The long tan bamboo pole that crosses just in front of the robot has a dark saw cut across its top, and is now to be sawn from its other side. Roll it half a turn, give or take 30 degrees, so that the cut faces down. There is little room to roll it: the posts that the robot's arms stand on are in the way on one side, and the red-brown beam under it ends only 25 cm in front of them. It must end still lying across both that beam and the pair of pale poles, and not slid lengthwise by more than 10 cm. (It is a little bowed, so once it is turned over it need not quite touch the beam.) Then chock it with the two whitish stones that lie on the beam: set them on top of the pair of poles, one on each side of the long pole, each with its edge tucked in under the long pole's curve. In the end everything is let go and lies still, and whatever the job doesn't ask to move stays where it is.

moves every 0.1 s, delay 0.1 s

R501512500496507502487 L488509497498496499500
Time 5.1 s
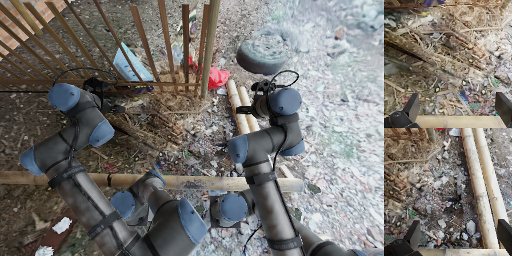C560 R571664365502587549600499497087 L416667368500588547600501497087

R502525500492513504487 L476518494497491497500
R505545500485524507463 L456532489494484495500
R506555500481529508475 L446539487492480494500
R506562500479534509460 L439544485491478494500
R505562500479533508469 L440544485491478493500
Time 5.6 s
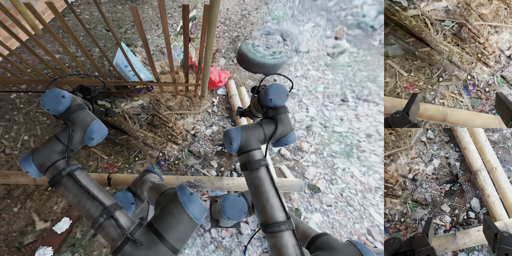C560 R573680365506595531594504467055 L400678364497592540599496517087

R506563499480534507462 L440544484492478493500
R506563498479534505473 L440545484491478493500
R506563497480535502474 L440545484492478494500
R505562497479535499488 L440545485491478493500
R506562496479534496488 L440544484492478493500
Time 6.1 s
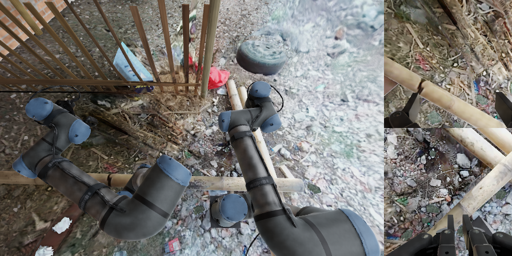C560 R575708364505600495563493423008 L373698358495597526586491550087

R506561496479534495500 L441544483491478493500
R506560495480533492500 L442544480492477494500
R505560495479533490500 L443545479492477493500
R505561494479532487500 L445546476493477493500
R505561494479531485500 L447547474494477492500
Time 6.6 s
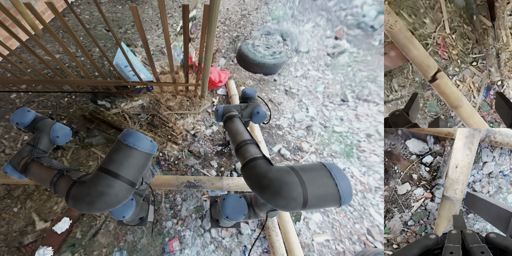C560 R577736362504592460514460409001 L347719350499599511562491578087

R506560492479529482500 L450548470494477492500
R506560492479528481500 L451548468495476492500
R506560490479527479500 L453548465495477492500
R505560490479526478500 L455548463496476492500
R505560489478523475500 L459549459497477492500
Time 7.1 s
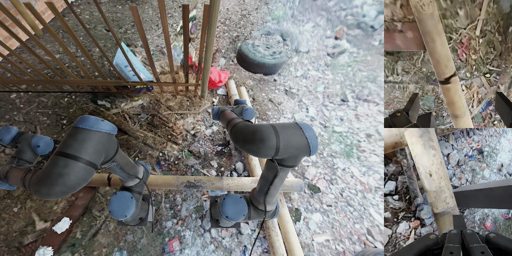C560 R580764358503572430461437433001 L324741336510599504529493595087

R505560489478522474500 L462549457498476492500
R506561488478519472500 L466549453499477492500
R506561487479518471500 L469548452499477492500
R506560487478515470500 L473548449500477492500
R506559486478513470500 L476547448501477492500
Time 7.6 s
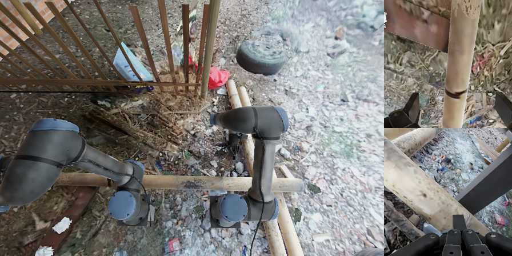C560 R582792352501542409419447474001 L308763315520598507492495600087

R505558486478511470500 L479547446502478492500
R505558486479509469500 L480547445502478492500
R504551488481508472500 L481547446501479493500
R504545489483507476500 L481546447501479493500
R503531492488505483500 L483546450501481494500
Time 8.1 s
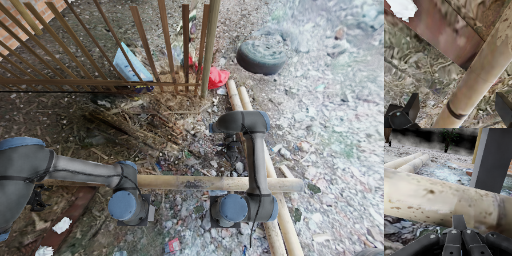C560 R584817347498510401401486501001 L298785291528594517458496591087

R502523494491503488500 L483546452502481494500
R501511497496501494500 L486547456502483494500
R500505499498501498500 L486548459501485495500
L490550467501489496500
L492551473500492498500
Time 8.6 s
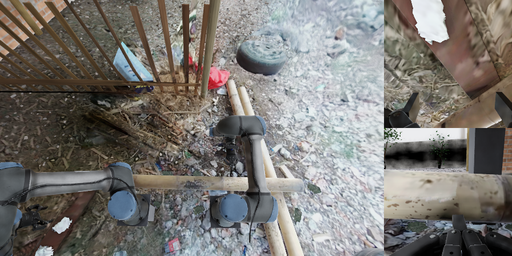C560 R585824345495500400400500505001 L291806271531591527436499576087

L496547482501496499500
L499542487
L500531493
L500523495
L499511497
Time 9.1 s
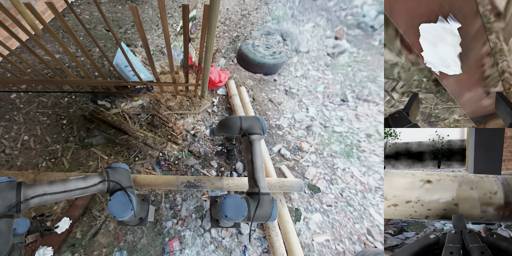C560 R585824345494500400400500506001 L290824264531591529432499573087

L500505498
hold
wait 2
R500506495 L500507494500499500500
R500512491 L499512489499497499500
R500521484 L498521481499495499500
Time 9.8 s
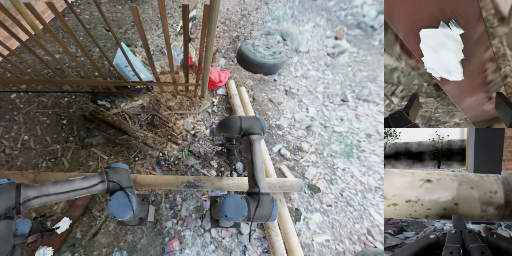C560 R585826343494500400400500506001 L290828262530591530431500572087

R499525481 L497526478499494500500
R499528478 L499529482500495500500
R499528479 L500527490500497500500
R499523483 L501523498
R499518486 L501522500
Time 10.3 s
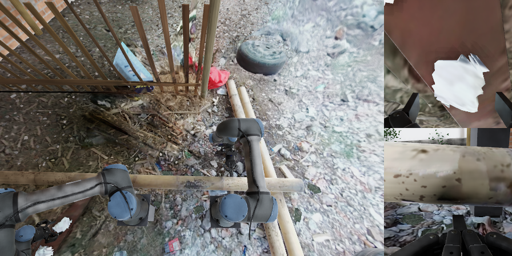C560 R585837335494500400400500506001 L289839255529591531427500568087

R499509493 L501517502
R500504497 L500514502
L500507501
L499503501
hold
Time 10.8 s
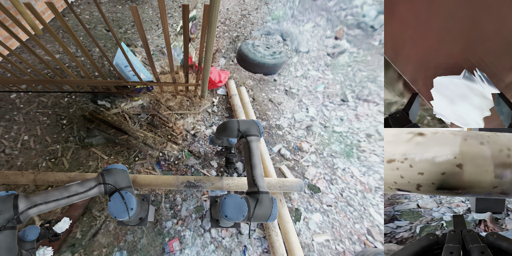C560 R584840333494500400400500506001 L290845256529591531427500568087

hold
L500501501
L500502501
L500502501
L499503500
L499502500
L500503500
L500502501
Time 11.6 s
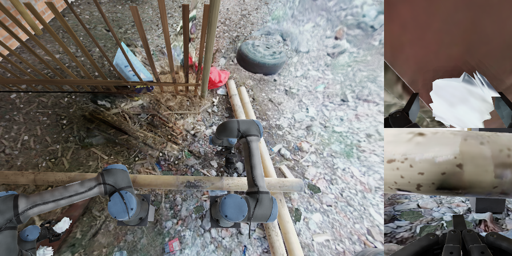C560 R584840333494500400400500506001 L289846256529591531427500568087

L500503501
L500503500
L500503500
L500502500
L500502500
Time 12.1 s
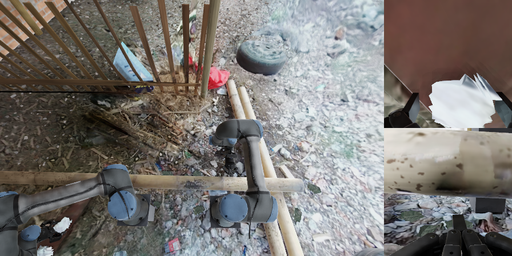C560 R584840333494500400400500506001 L289847256529591531427500568087

L500502500
L500503500
L500503500
L500503500
L500500500
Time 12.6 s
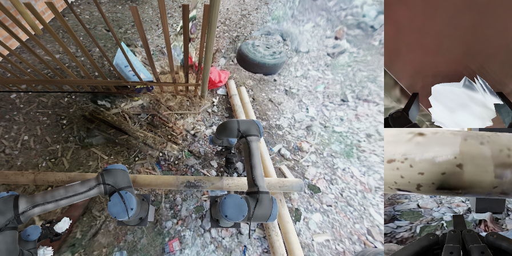C560 R584840333494500400400500506001 L289848256529591531427500568087

hold
L500499500
L501498500
L501497500
L500497500
L499498499
hold
R499500490 L499496499
R499500481 L499492499
R499499474 L499493499500500500461
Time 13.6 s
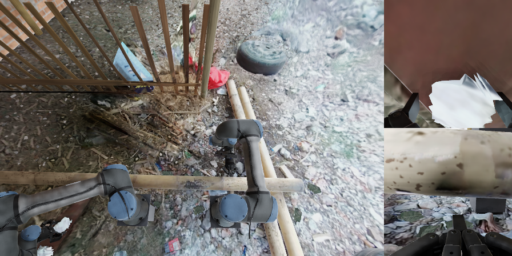C560 R584840331494500400400500506001 L289846256529591531427500568088

R499499476 L500497499500500500461
R498499475 L500500499500500500463
R498500476 L500500499500500500478
R499500481 L500500499500500500491
R499500485 L500500499500500500491
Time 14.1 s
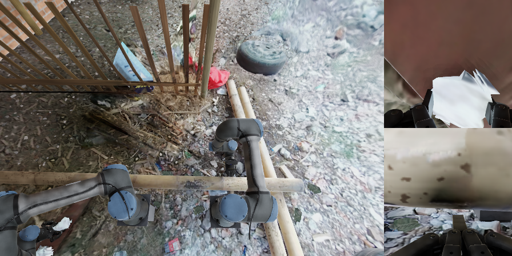C560 R584840319494499400400499506001 L289845256529591531426500568057

R499496493 L500499500500500500460
R499492498 L500498500500500500460
R500490502 L500487500500500500460
R500489501 L500476500
R500491501 L500458500
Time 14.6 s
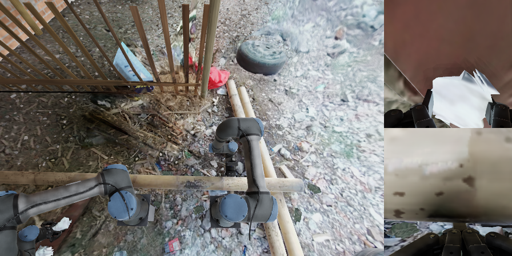C560 R583838316494500400400499506001 L289843255529591531426501568057

R500492501 L500449500
R500495505500500499500 L500442500
R501496509 L500443500
R501498518500498499500 L500449500
R501497523 L500455500
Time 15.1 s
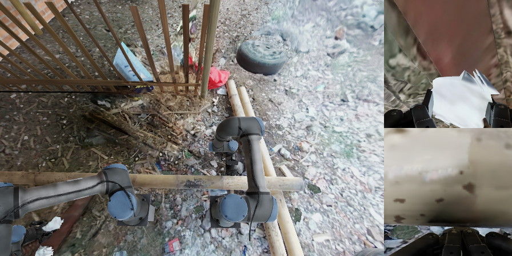C560 R583836318494500400400500506001 L289820255529591531426501568057

R501497530500496500500 L500468501
R501497533499497500500 L500476501
R501498535499496500500 L501489501
R501497535499497500500 L501495501
R501497531499496500500
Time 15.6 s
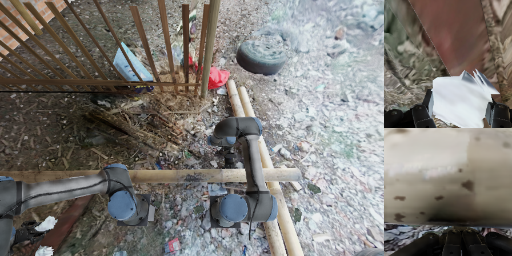C560 R584836333499501400400500501001 L289808255529591531426500568057

R500497528499497500500
R500498520
R500497515500499500500
R500500506
R501503502
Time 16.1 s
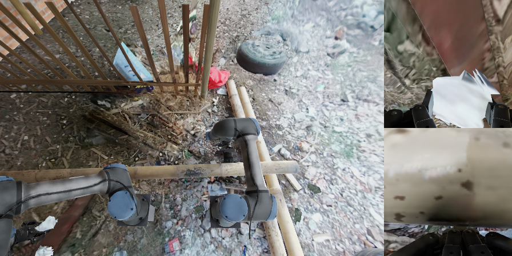C560 R584836343503501400400501497001 L289808256529591531426500568057

R501507500
R500508500
R500510500
R500508500
R500506507
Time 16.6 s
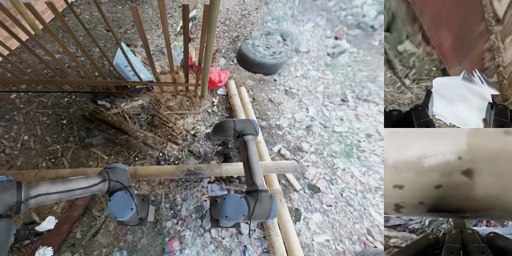C560 R584839343503500400400501497001 L289808256529591531426500568057

R499503513
R498501528
R498500539
R491499547501500500500
R484498546503500500500
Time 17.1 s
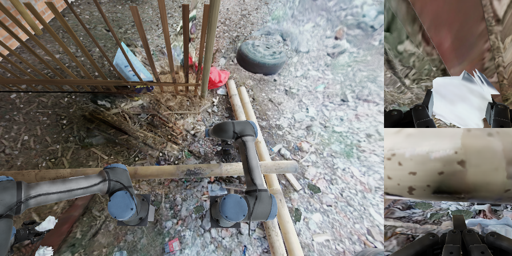C560 R584840354503500400400501497001 L289808256529591531426500568057

R461493531508500501500
R443488517513500501500
R430484505515500501500
R429483506516500501500
R429484504516500501500
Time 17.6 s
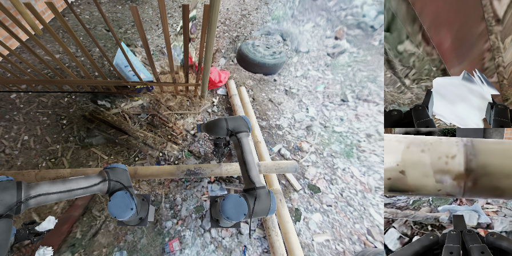C560 R563836365504516401400500496001 L289808256529591531426500568057

R429483504516500501500
R429484505516500501500
R429483505516500501500
R437485504514500501500
R445487504512500500500
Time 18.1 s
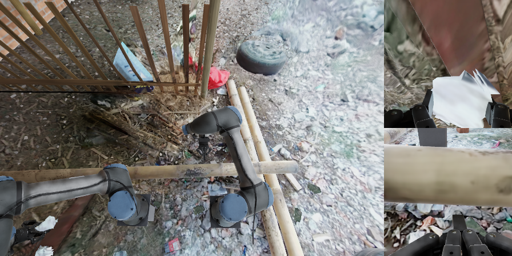C560 R530829367504540408400500496001 L289808256529591531426500568057

R461491503509500500500
R470492502507500500500
R486496501503500501500
R493498502
R500499501
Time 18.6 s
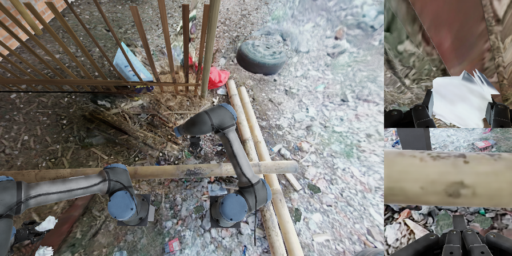C560 R516826368504550413400500496001 L289808256529591531426500568057

hold
hold
hold
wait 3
R501506494500501500500
R502512487500502500500
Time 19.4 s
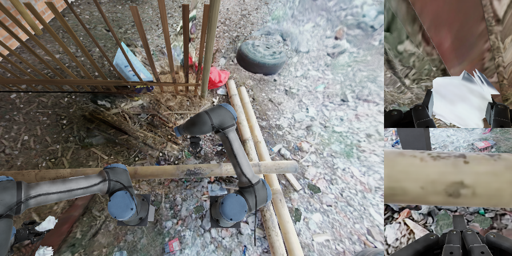C560 R516826368503550413400500496001 L289808256529591531426500568057

R502523480
R502530478
R501530477
R501524476
R501513476
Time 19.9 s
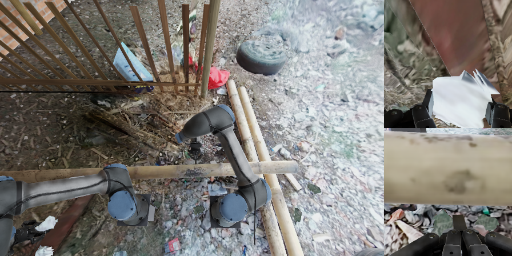C560 R516836360502550414400500498001 L289808256529591531426500568057

R501505477
R500497486
R499493495
R500488497
R500486497
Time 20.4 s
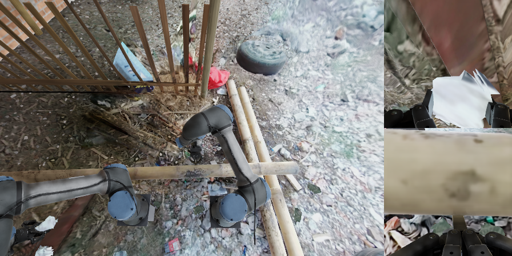C560 R517837353502550414400500498001 L289808256529591531426500568057

R500483495
R499484494
R500482490
R500482488
R500483486
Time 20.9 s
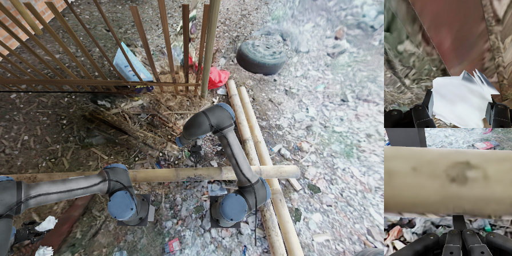C560 R517830351502550414400500498001 L289808256529591531426501568057

R500486486
R500488487
R500489488
R499497506
R499505522
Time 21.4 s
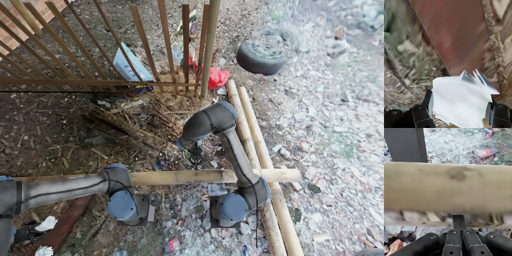C560 R517824346502550414400500498001 L289808256529591531426501568057

R499514525
R501517512
R501512501
R501506500
hold
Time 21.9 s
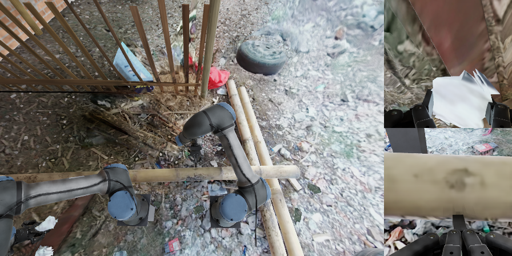C560 R516828352502550414400500498000 L289808256529591531426500568057

hold
hold
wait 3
R501501506
R501503513
R500505519
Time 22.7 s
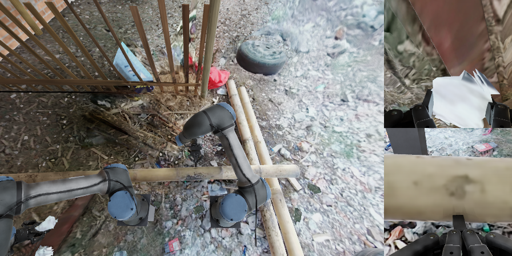C560 R516828354502550413400500498000 L289808256529591531426500568057

R500505518
R500503512
R501502505
hold
hold
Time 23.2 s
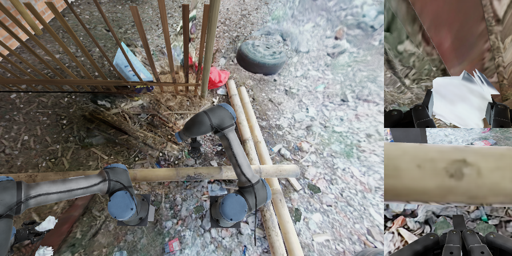C560 R516830359502550413400500498000 L289808256529591531426500568057

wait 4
R500505496
R500510493500501500500
R501518487
R500522483
R500518480
R500510480
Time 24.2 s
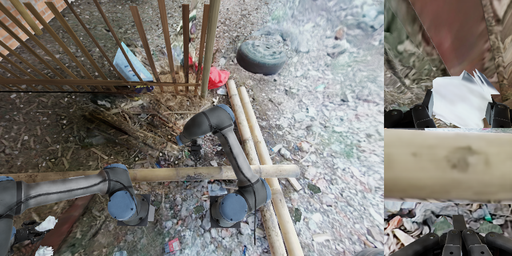C560 R517836355501550413400500499000 L289808256529591531426500568057

R500502481
R500500482
R499495490
R499492496
R499488498
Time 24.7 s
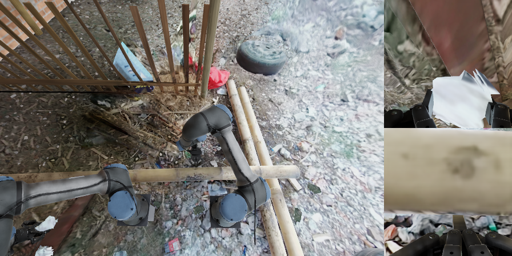C560 R517837348501550414400500499000 L289808256529591531426500568057

R499486498
R499484496
R499483495
R499482492
R499482490
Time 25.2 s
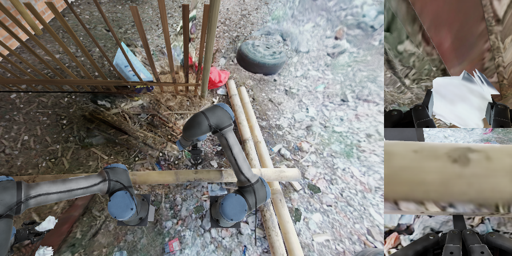C560 R517831346501550413400500499000 L289808256529591531426500568057

R499482488
R499482486
R500484484
R500485483
R500488484
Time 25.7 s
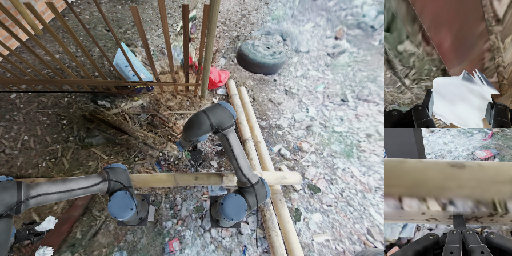C560 R517824341501550414400500499000 L289808256529591531426500568057

R500489484
R499496501
R500500500
R500500500
R499499500
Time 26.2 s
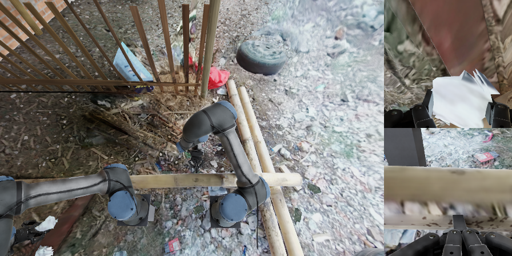C560 R517821339501550414400500499000 L289808256529591531426500568057

R499499502
R500499501
hold
hold
hold
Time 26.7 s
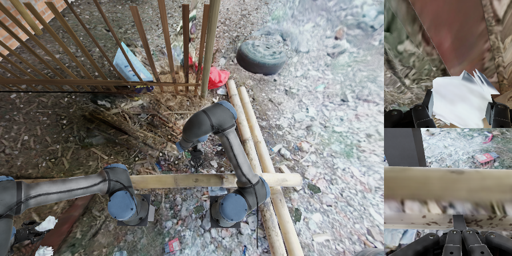C560 R517821339501550413400500499000 L289808256529591531426500568057

hold
R500504506
R499508512
R499518514
R500525512501500500500
R501530501
R501529493
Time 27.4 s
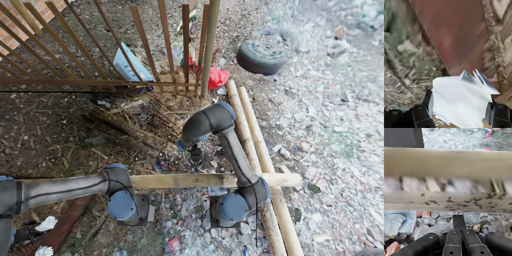C560 R516828344501551414400500499000 L289808256529591531426500568057

R500521483
R500513481
R500504480
R501501481
R500496488
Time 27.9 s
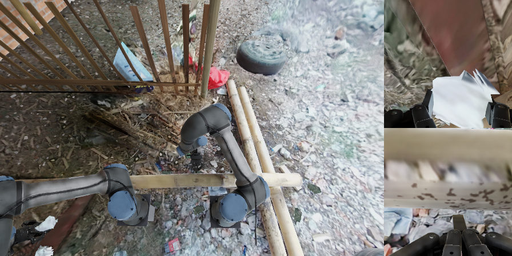C560 R517835337501551414400500499000 L289808256529591531426500568057

R499492495
R500486497
R500483496
R500481494
R500480492
